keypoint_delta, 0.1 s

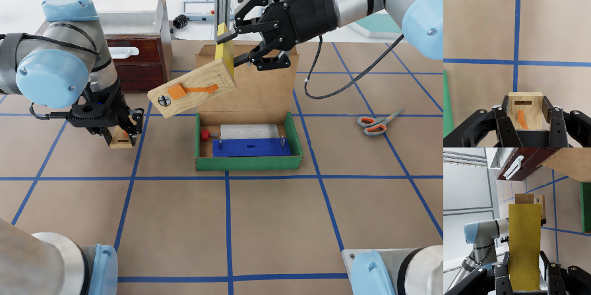R 18 247 435, -88 47 0, 47 88 -6, 44. L -234 494 440, 0 100 0, -100 0 -4, 52. Camera 577, 2 76 65, 100 -2 0

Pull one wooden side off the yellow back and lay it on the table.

R500501500520537508480461491 L505556497540500500461500497
